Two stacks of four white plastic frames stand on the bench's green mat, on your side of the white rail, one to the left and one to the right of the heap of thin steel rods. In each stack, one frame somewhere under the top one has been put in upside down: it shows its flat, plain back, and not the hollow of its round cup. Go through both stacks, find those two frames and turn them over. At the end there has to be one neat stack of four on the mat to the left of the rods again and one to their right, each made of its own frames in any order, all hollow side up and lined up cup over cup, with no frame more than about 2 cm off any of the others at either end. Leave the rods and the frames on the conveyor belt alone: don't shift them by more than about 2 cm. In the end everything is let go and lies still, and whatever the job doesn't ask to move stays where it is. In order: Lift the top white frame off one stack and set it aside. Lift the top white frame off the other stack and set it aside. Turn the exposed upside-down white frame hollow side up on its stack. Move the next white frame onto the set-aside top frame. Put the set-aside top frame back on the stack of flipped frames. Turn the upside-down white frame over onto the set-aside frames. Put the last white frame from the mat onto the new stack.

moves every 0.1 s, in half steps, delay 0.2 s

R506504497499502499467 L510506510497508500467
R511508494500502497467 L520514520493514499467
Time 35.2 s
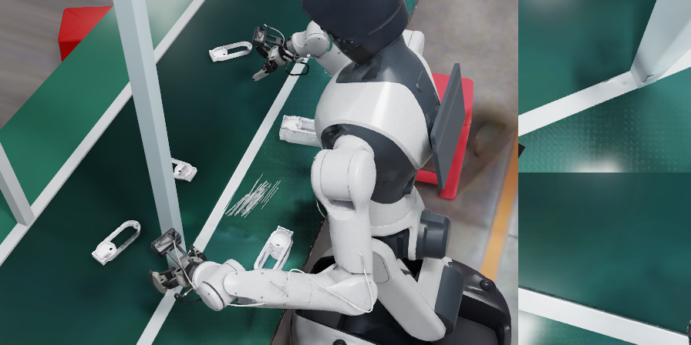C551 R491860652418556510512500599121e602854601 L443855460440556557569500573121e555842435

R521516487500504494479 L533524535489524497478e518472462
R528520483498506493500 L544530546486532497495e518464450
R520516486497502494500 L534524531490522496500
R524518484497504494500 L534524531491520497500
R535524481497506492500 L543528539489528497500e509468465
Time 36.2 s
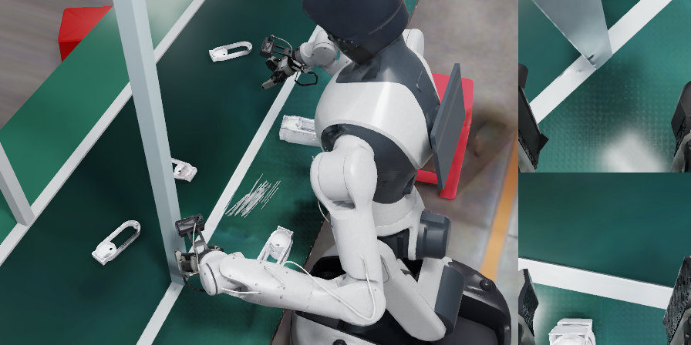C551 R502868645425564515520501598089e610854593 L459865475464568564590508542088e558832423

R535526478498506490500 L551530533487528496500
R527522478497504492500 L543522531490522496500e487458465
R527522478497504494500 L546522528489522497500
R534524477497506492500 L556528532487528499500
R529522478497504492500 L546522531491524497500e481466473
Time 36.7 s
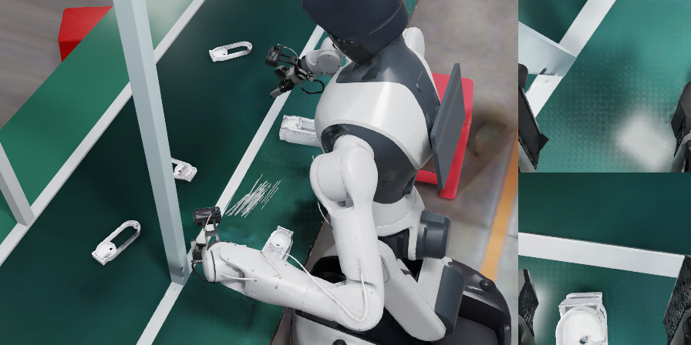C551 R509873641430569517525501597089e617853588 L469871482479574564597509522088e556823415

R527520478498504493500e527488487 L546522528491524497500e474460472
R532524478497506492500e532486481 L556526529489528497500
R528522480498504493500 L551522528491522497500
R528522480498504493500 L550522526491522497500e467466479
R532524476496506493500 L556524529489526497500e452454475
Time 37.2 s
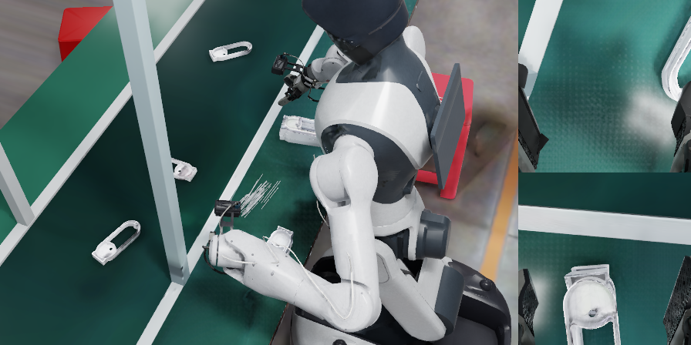C551 R517879637435574520530501595089e623850583 L482877490494580560600508500088e551816410

R529520478496506493500 L554522525489526497500
R528520480498504493500 L554522525491524497500
R531522477498504493500 L557524528490526499500e445468491
R527522478496504493500 L553520526490524499500e436460491
R522518483497504494500 L551518519490522499500
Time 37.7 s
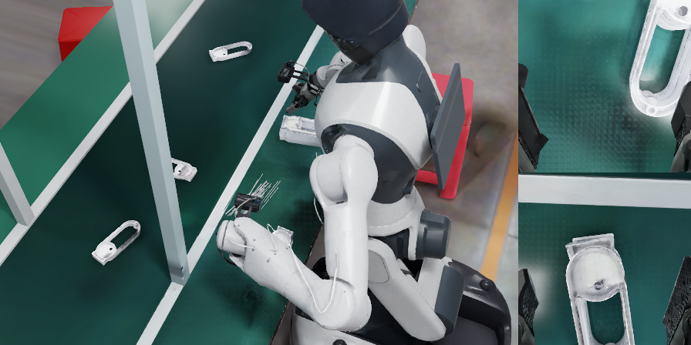C551 R524884632441578521534500594089e627847578 L494883496506584553598506479088e543810407

R518512487499504496500 L545518516491520497500
R515510487 L538514518494518497500e460492506
R510508490500502497500 L528510517496514499500e459488505
R510508493 L524508510494512500500
R506506491499502499500e509496503 L520506508497508500500
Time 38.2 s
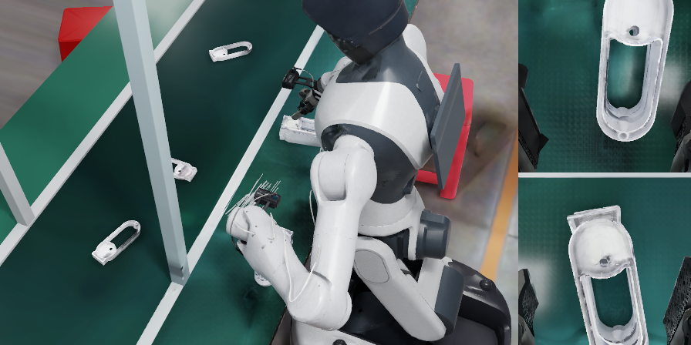C551 R529887629445580522537500593089e631845574 L506888501517588545593502462088e532806407

R506504494 L519504510500506500500e482496504
R504502496 L513504507497506500500e476490502
R504502496499500499500 L513504504497506500500
R504502496 L510502507499506501500
R503502497 L511504506
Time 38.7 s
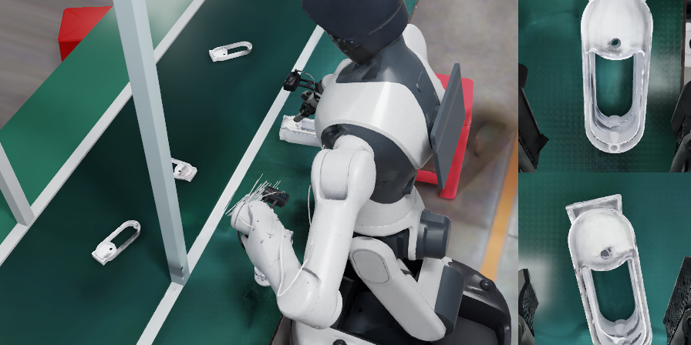C551 R531889628446581522539500592089e632844573 L510889502519589541590500456088e527806408

R503502497 L511504506499504499500e484496504
R501502496 L509502503e483492503
hold
hold
hold
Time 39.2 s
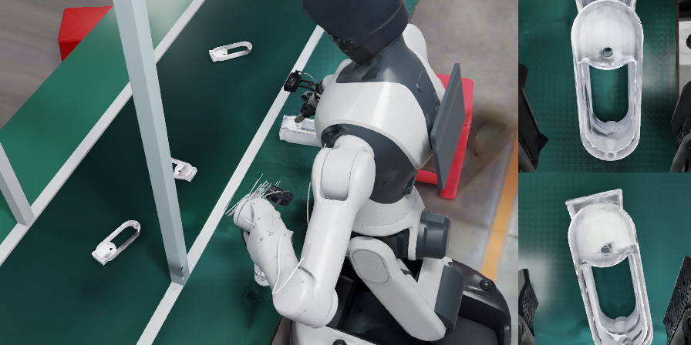C551 R531889628447582522539500592089e633843573 L513890503521589539589500454088e525806409

hold
R507502498500494500500 L497508494
R514506497500488500500 L496518490
R530514498500480497500 L493534479500498500500
R540520497500474497500 L494544475500496500500e497490497
R541536501503480497500 L494550472e494496500
R537550500501488496500 L494550475
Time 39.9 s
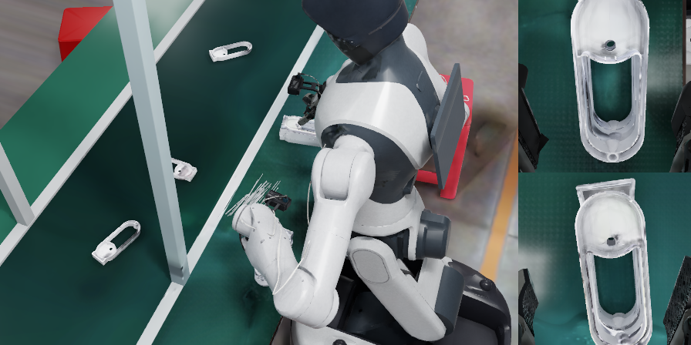C551 R534890626444581515527501596089e637841575 L511894501520589540589501454088e526806408

R530558498499494496500 L494540483
R521556501 L498530490
R513536498 L499516496
R508524497 L500512497
R506522497 L499514499e487496504
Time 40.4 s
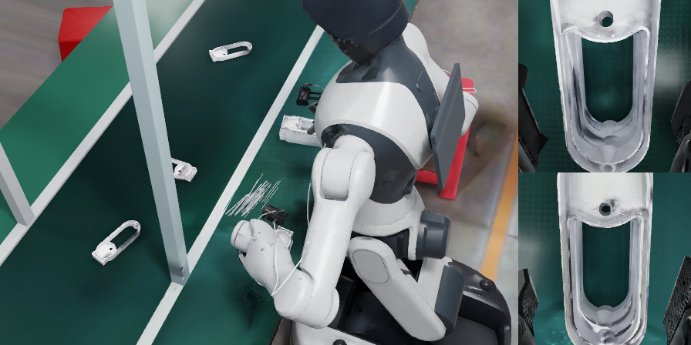C551 R540902626444582511520500598089e642837576 L510904497519590540589500455088e526807409

R506518497500500500460 L500510497499500499460e486494503
R503508497500500500460 L499504496499500499460
R503504500500500500460 L499500499500500500460
R503504500499500499460 L500502497500500500460
R503504500499500499460 L501502499500500500460
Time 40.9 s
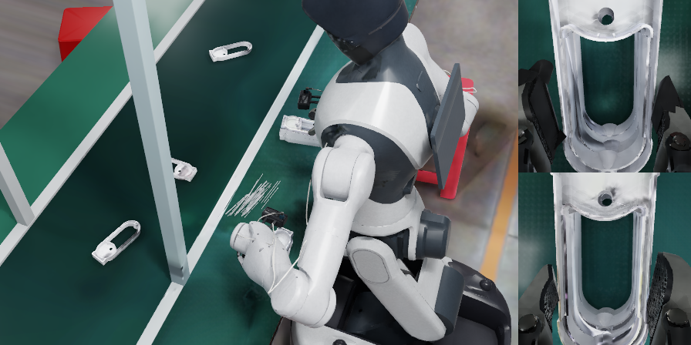C551 R541905625443582511520500598061e642836575 L510906497520589540590500455061e524807409

R503502500499500499460 L501502499500500500460
R503490500 L501488499
R503476503 L499474499
R502464510 L490462504
R502458516 L483460509
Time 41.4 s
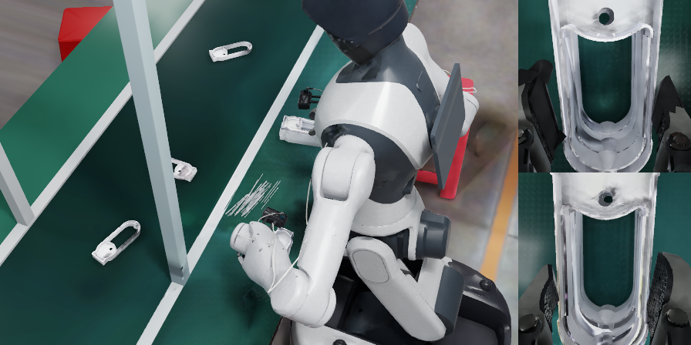C551 R542904625444582511520501598061e642836576 L510905496520590540590499456062e524806409

R502474513 L487474507
R499488507 L493490504
R499496501
R499496501
R499496501
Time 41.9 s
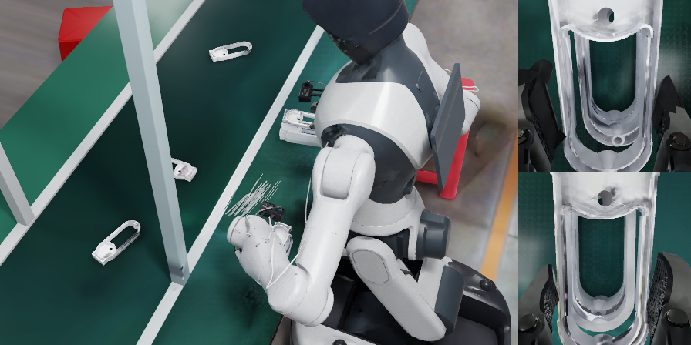C551 R542899627444582511520501598061e643836576 L508899497520590540590500456062e523803408

R499496501
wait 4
R506502520 L477502509499496501490
R513504541500500497490 L456504516497490500490
R519506563 L437506522499486501490
R518506570501498496490 L428506525497486503490
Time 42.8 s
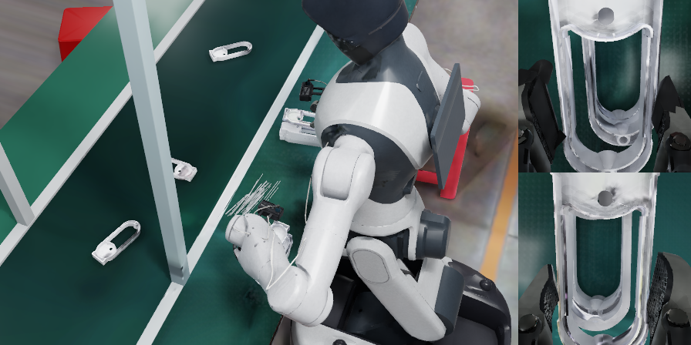C551 R543898629444582510519501598061e643836578 L505899498519590539590499457062e522805409

R521508573 L427506526497484503490
R511504549 L455504520499490501490e476516519
R510514544501500499490 L459514516500492500490e475514520
R512524551500498497490 L446524518497488500490
R518530565 L435528523497486500490
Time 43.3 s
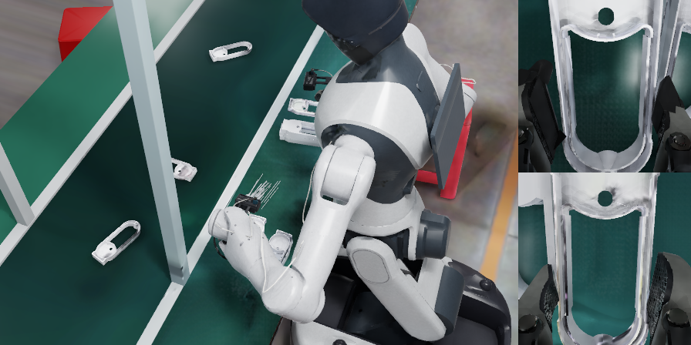C551 R547900643446584510518500598061e642837587 L491901503514591539594500467062e519814415

R509518542 L462518516497492500490
R506532525 L476536507497494500490
R503552520 L479558507500494500490e485522527
R503548514499500499490 L485552507e483512523
R500536506 L492540500
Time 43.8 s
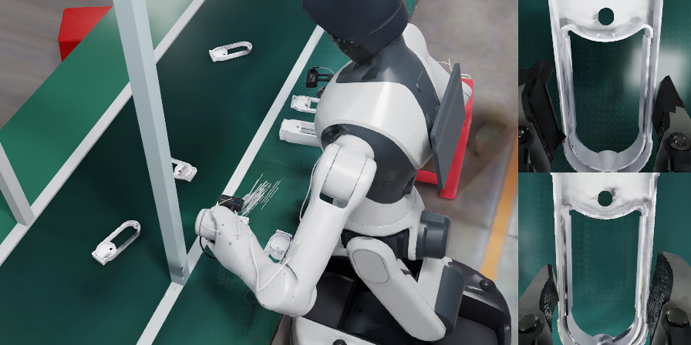C551 R550908653447584510517499598061e640839593 L480908507510592539597500475062e516821422

R496532501 L497538500
R499530499 L501532499
R497520497 L503524500
R496510499500500500527 L503512500499498499526e489494503
R496504499500500500527 L501506499499498499526e489492500
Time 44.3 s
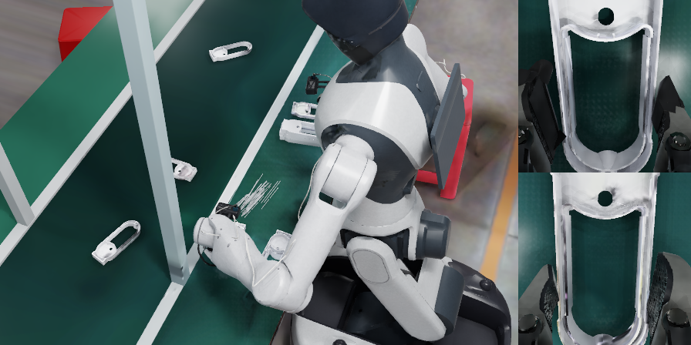C551 R551916655448585509517500598061e638840594 L478917508509592539597500476062e514824426

R497502500500500500522 L499502496500500500521
R499502499500500500505 L501502499500500500505
L501504496
L501504496
L501502499
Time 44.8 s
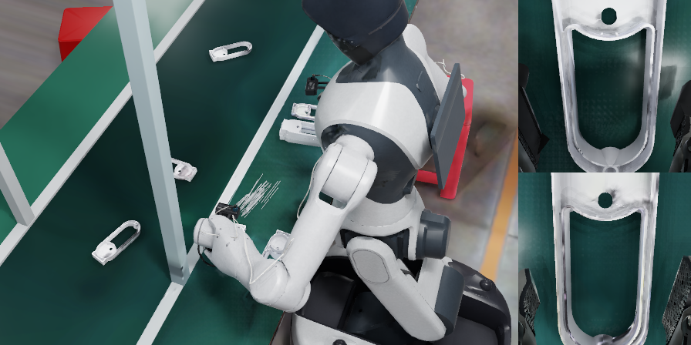C551 R551917655448585509517500599087e637840594 L478918508509592539597500476087e513823426

R500484500 L501482499
R500464500 L501462499
R501434501 L500430500
R501414501 L499410501
R488428483 L523428500501506501500
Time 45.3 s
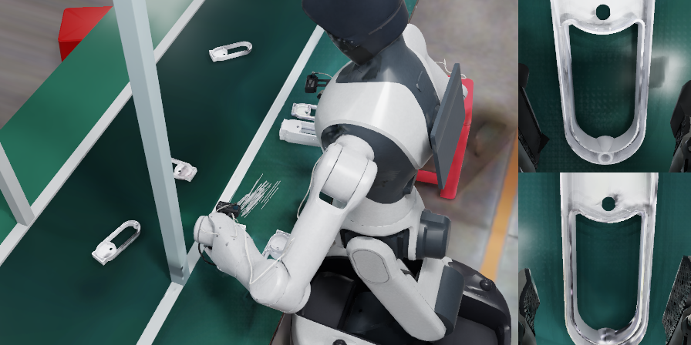C551 R550912654448585509517500598087e638840594 L479913508510592538597499477087e513821424

R478450465 L549454498503512503500
R471476444500500503500 L572480492503514500500
R467490437 L575490492501514499500
R467496431497502503500 L578496492501514499500
R478496456 L551498497501508499500
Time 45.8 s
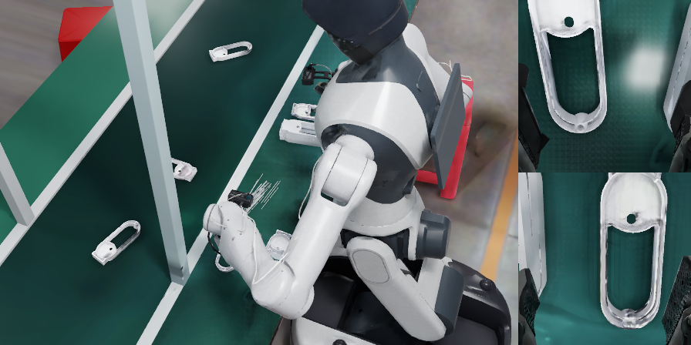C551 R546899647447584511518499598087e640839591 L488900507512591539595500470087e514812417

R480496461 L548498494501508499500
R480496461 L551496494501508499500e503478489
R475494454500500503500 L556496494501510499500
R480496463 L542498497500508500500
R484498468 L535498498501506499500
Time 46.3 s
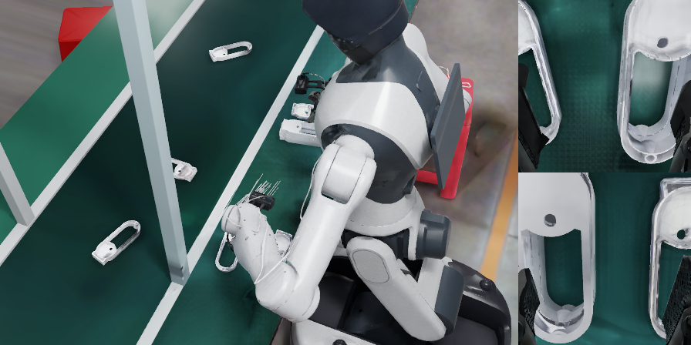C551 R540899636447584511519500598088e639840585 L502899505516591539593500462087e516808413

R488498475 L528498497
R491498480 L523498497500504500500
R491498486 L521498498
R493498487 L517498500501504499500
R493496487 L516500498
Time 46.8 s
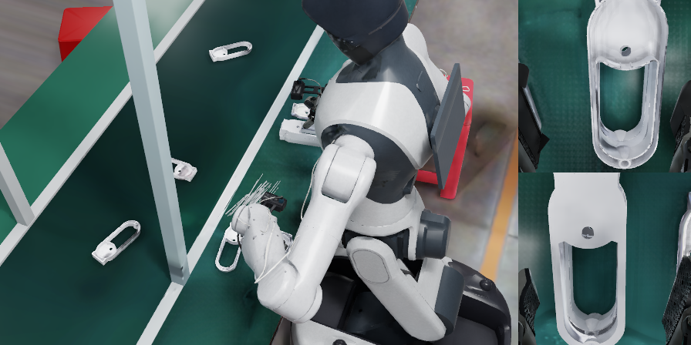C551 R536898629446583511520500598088e638840582 L509899504518591539591500458087e517805412

R494496489 L516498498
R494498489 L517498500500504500500
R494498492 L514498500
R497498494 L508500500
hold
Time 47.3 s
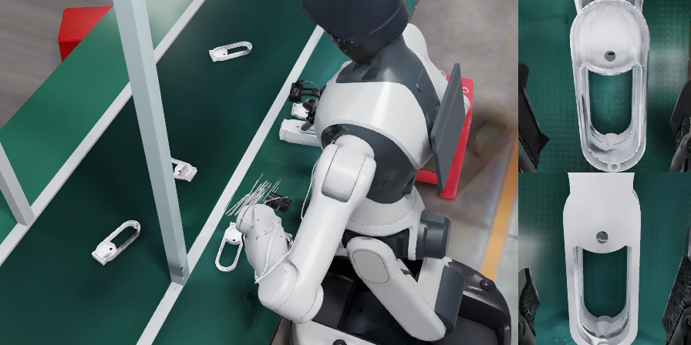C551 R535898627446583511520500598088e638841581 L513899504519590538590500456087e517805411

hold
hold
R507508498 L501496504497496494500
R516516496501500501500 L503494508494490489500
R527534493 L497490517491484483500
R535546490 L496488521488478478500
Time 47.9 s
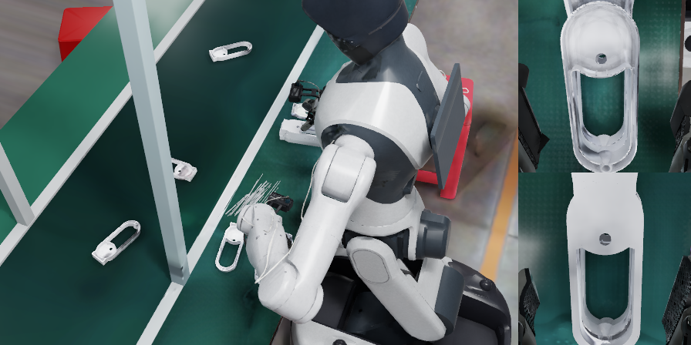C551 R535898626445583511520500598088e638840580 L514899504521590537591496458087e517806412

R531544491 L493484527488476475500
R524538493 L493484527488476475500
R516528496 L492484526487476476500
R513522496 L495486526487476476500
R506512497497500500460 L495486526488478475500
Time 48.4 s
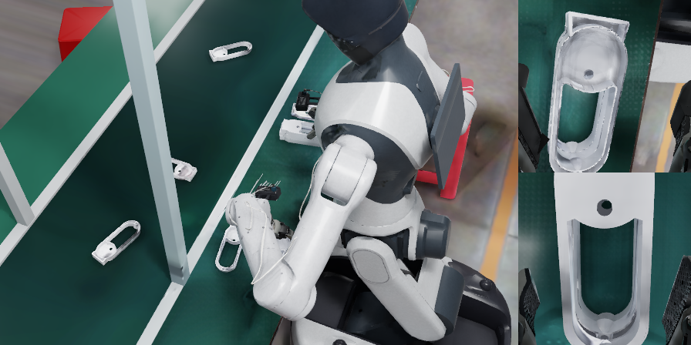C551 R540907625445583512520499598088e641837577 L515895509535588532593471479087e514813417

R503506497497500500460 L496486524487478473500
R503502500500500500460 L495486526486476475500
R501500501500500500460 L497486525486476475500
R501500501500500500460 L499486524487476473500
R501502501500500500460 L499486524487476473500
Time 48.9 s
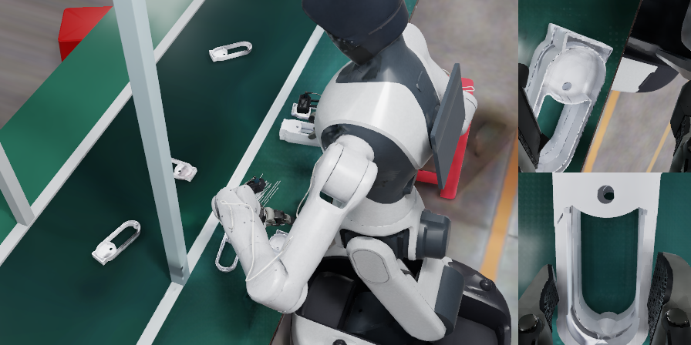C551 R541909625445583511520500598061e642837577 L516892514549582530585447504087e510819424

L497484525487476473500e475502523
L496484527487476473500e472496520
R501488501 L495488523486478475500
R501474501 L499486521486478475500
R500460500 L500486523487476473500
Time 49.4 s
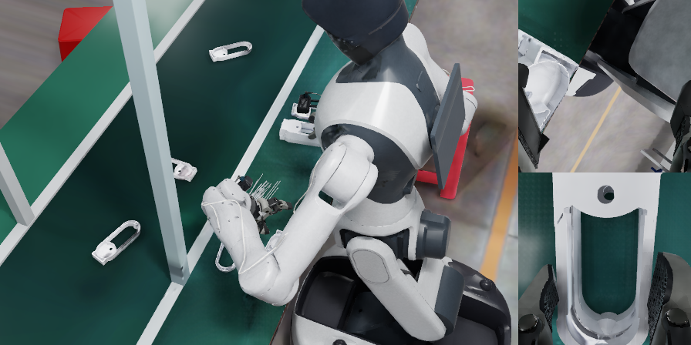C551 R542909625445583511520500598061e642837577 L516888520562571532565430529087e506821430

R497456500 L499486524487476473500e483496514
R497472500 L496486524487476473500e479492513
R497490500 L496486521486476475500
L497486523486476475500
L500488523487478476500
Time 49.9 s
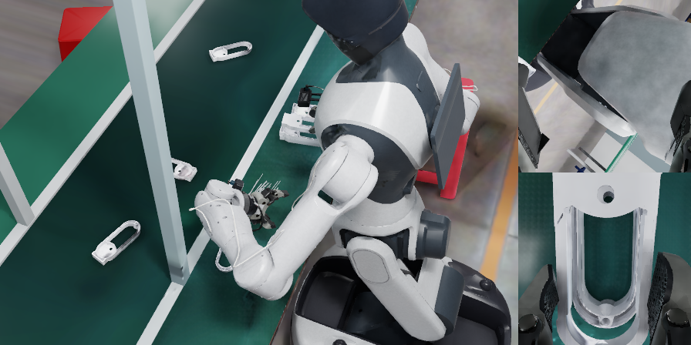C551 R542902625445583511519500598061e643836577 L517884526571559538538422550087e503822433

L499492516493486485500
L499494513496488487500e487490504
L497492514494488486500e484486504
L496496507491488489500
L496496510493488490500
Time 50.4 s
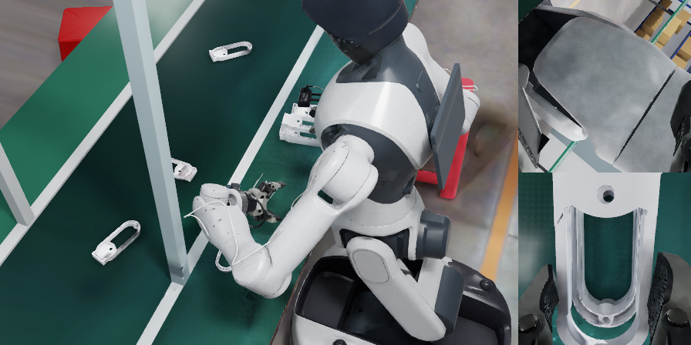C551 R542902625445583511520500598061e643836577 L517881530575550545515422561087e502823435

L500494511493490487500
L499492513494488486500
L497494509497492492500
L496500504e492490500
L497500503e490490502
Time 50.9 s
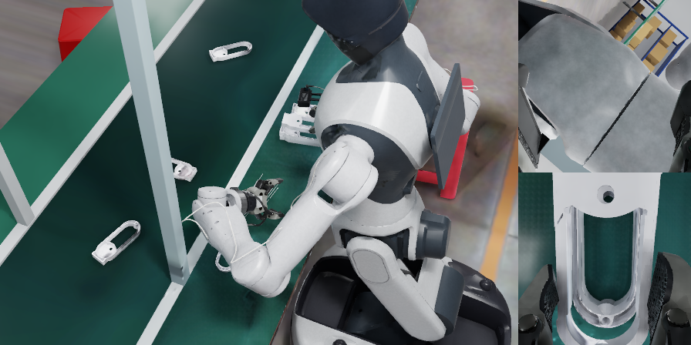C551 R542902625445583511520500598061e643836577 L518880533575545548501426567087e502822436

hold
hold
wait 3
R497492489500492500490 L497496506497494494500
R494486480499484501490 L499494510494490489500
R490478465500472503490 L500492514490484482500
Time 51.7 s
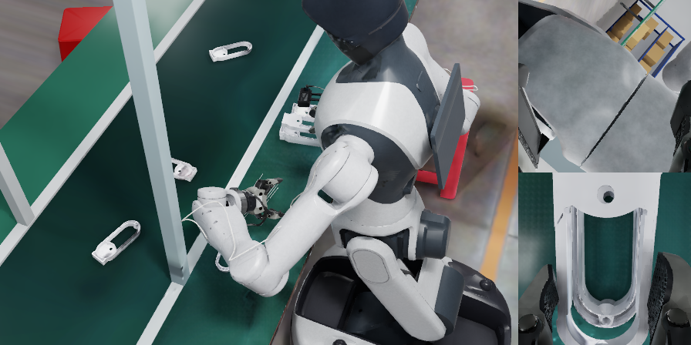C551 R541902624445583510519500598061e643835577 L517880533575544549499426568087e501822436

R490472456500466503490 L503488520487480476500
R488468449499462504490 L505488521487478476500
R489468451500462503490 L503488523488478475500
R489470451500462503490 L505486521487478473500
R488468449500460503490 L505486521487476473500
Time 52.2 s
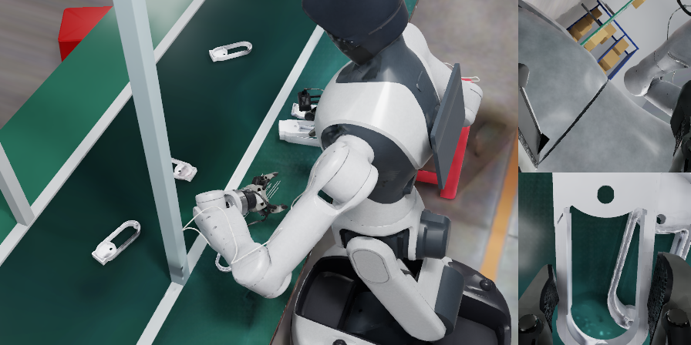C551 R538895613441581494492502600061e646833583 L517877538573536558474436572087e503823435

R488470452499460501490 L505486521487478473500
R485468452499462504490 L506486520487478473500
R484466454500462506490 L506484523487478473500
R485466452501460504490e487490582 L507484521487478473500
R484466454501460504490e480486595 L506486523488478475500
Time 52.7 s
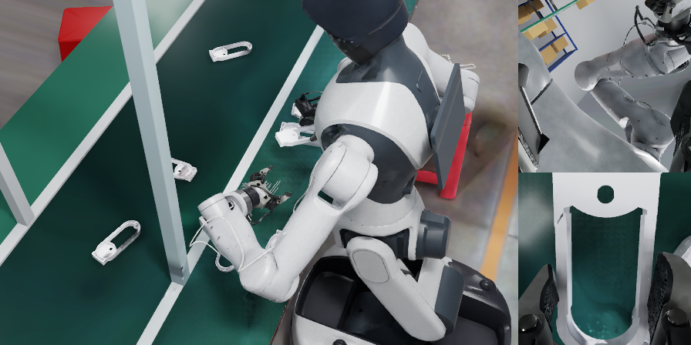C551 R535887599445578472458503591061e646832595 L517874543567527569445455571087e507826433

R487468453501460504490 L507484521490478473500e511500489
R487468453501460504490 L507484521488478472500e507494487
R485468452501460504490e453488591 L507488518484480473500
R484468454500460506490e446482598 L510486518487480473500
R488468455501460504490 L507484518488478475500
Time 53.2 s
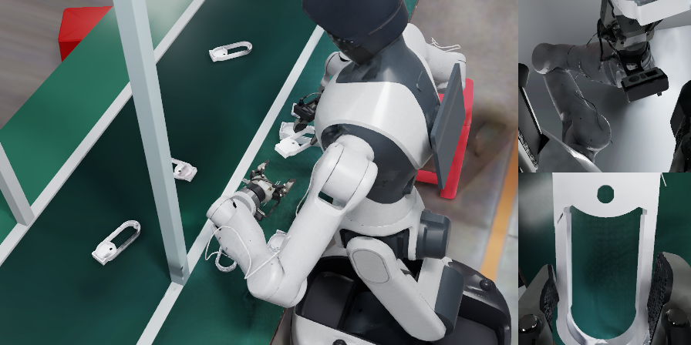C551 R532878585455576453430502571061e640830614 L517870549556521580423480560087e511827431

R490476468503470503490 L506488514490484479500e500490489
R490482479503478503490 L506490511494488486500e489484492
R491492492501488501490e471478541 L514502522497496494500
R494498503e483472537 L527506538
R500504508 L529506548
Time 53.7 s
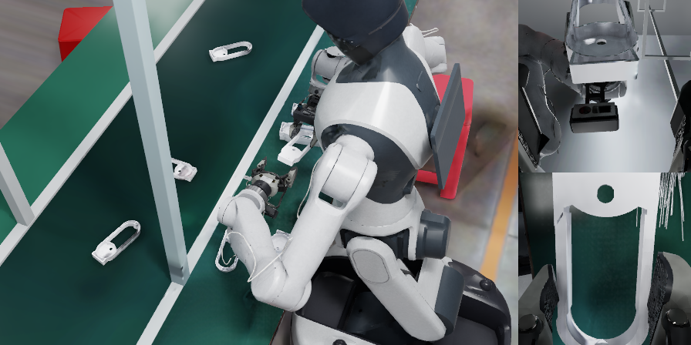C551 R530872575466574442414501551061e629828629 L517868554547519586412499548087e513827429

R500504506 L527506543
R499502504 L523506536
Re495478520 L519504529e489508520
Re493474524 L514504522e486502517
R501502504 L511504514
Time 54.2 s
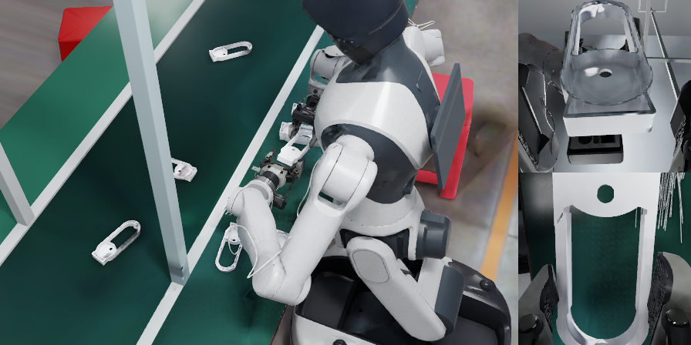C551 R530872575467574442413501550061e627825634 L523870563547519586412500548087e514832435

R500500500 L510504513
L510502513
Re496478518 L510502513
Re493474521 L509502511
L509502511
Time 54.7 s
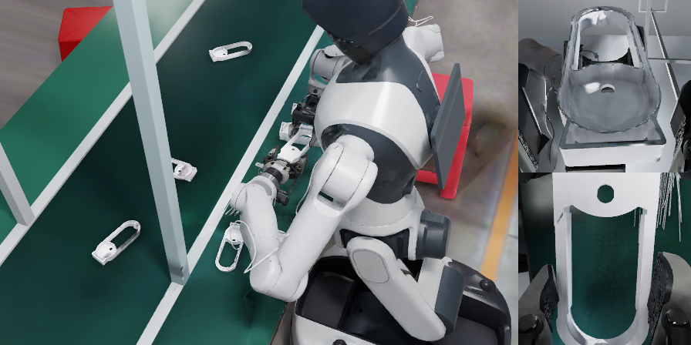C551 R530872575467575442413500550061e626823636 L525870567547519586412500548087e512833438

L509502511
L504502507e490498507
L503502503e489494503
Re496488510
Re497488509
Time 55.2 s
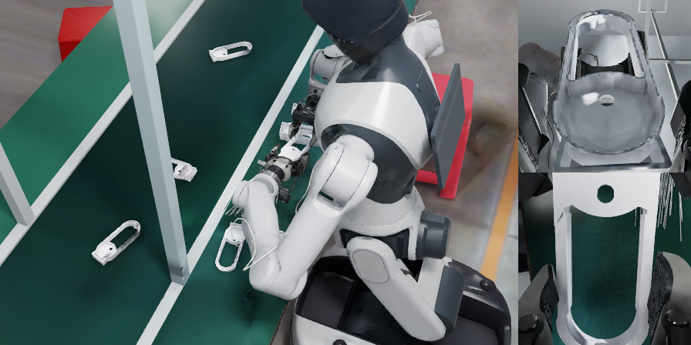C551 R530872575467575442413500550061e625820638 L527871569547519586412500548087e512834440

hold
hold
hold
L500500500499500499460
L500500500499500499460
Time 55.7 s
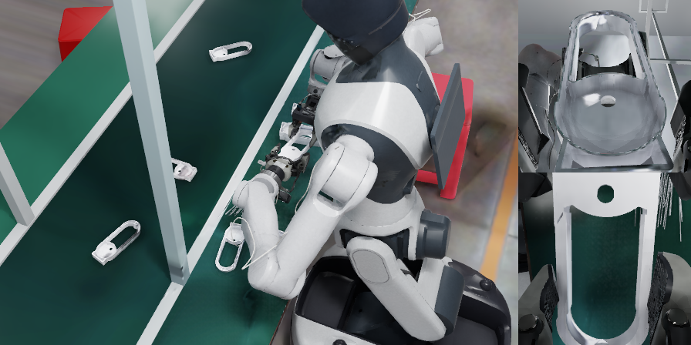C551 R530872575467575442413500550061e625819639 L527871569547519586412500548087e511834440

L503500500500500500460
L503500500500500500460
L503500500500500500460
L503500500500500500460
R499500501499500501536
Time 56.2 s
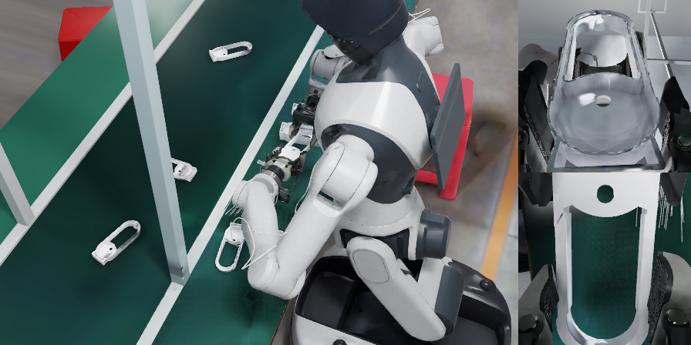C551 R530872575468575442413501549061e625819639 L527871569547519586412500548068e511834440

R499500501499500501536
R501500501500500500529
R504502499501500499509
hold
R503500497
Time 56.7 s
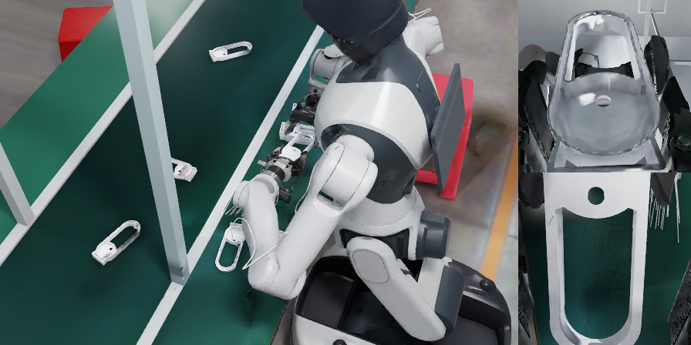C551 R529872576466575442413500550095e625818639 L527871569547519586412500548068e511834440

hold
L497498500510504518490
L497500500520508537490
L497500500533512560490
L499502499542516577490
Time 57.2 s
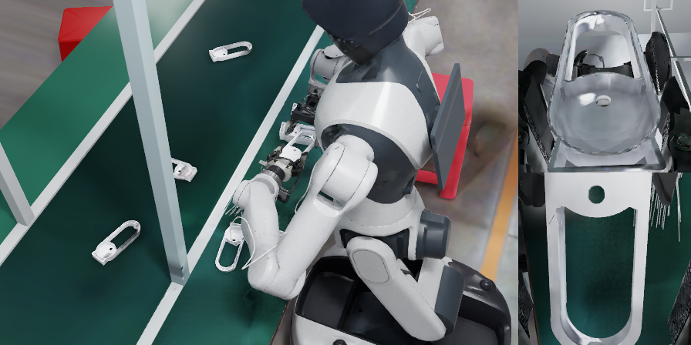C551 R530872575467575442413500550096e625818639 L527871569547519586414489550068e511833440

L500502497546520587490
Re494488511 L500504497548520591490
Re494486511 L500504497549520593490e501502501
L500504497549522593490e507506501
L497502500551520591490
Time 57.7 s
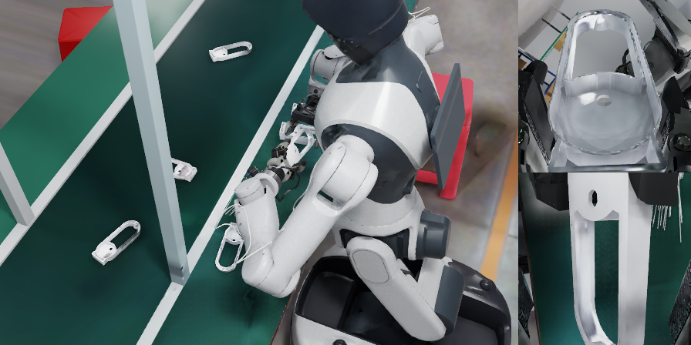C551 R530872575467575442413500550096e625818640 L527870570547519586460417539068e508831440

L497502500551520591490
L499504499551518591490
L497504497551518591490
L499504496548520591490
L496504499548520591490e527518498
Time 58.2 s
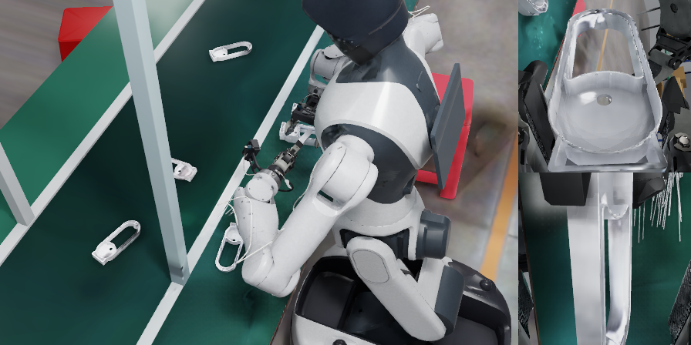C551 R530872575467575442413500550096e624817641 L527869570547517587546412493067e508832441

Re494490509 L496500501549518587490e535524498
Re494488509 L499498501549516584490
L499500499538514567490
L501498499530512552490
L500498500514506525490
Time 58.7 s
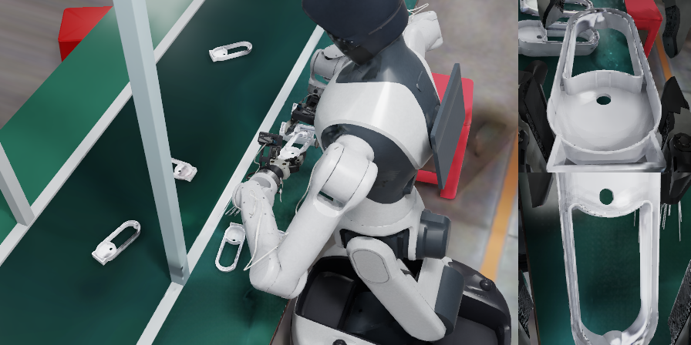C551 R530872575467575442413500550096e624815642 L527870570547518586588480456067e512835441

hold
hold
hold
R497500500499494501484
R497500500499490504484
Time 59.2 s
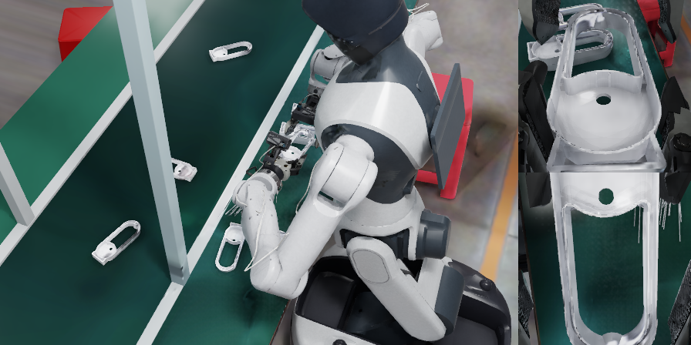C551 R530872575467575442413500550096e624815642 L527870569548518586587500452067e512835440

R494500503501492504490
R496500504500492503500
R497502503499496501460
R497502503500500500460e496492507
R500500500500500500460e496490507
